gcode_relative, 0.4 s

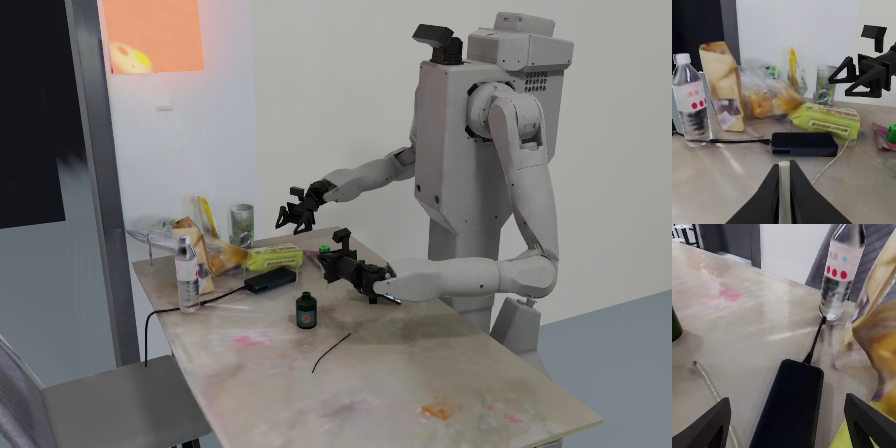R 513 -246 178, 75 57 -33, 62 -78 6, 69. L 517 113 220, 36 -93 0, -93 -35 4, 6. Camera 1059 1694 926, -33 -88 -34, -94 35 0

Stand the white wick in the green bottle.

T1 G91 G1 X-10.9 Y96.7 Z-11.2 A5.8 B-2.9 C14.7 S85.3
T2 G91 G1 X25.2 Y-31.8 Z9.5 A-10.4 B-5.5 C-1.3 S0.0
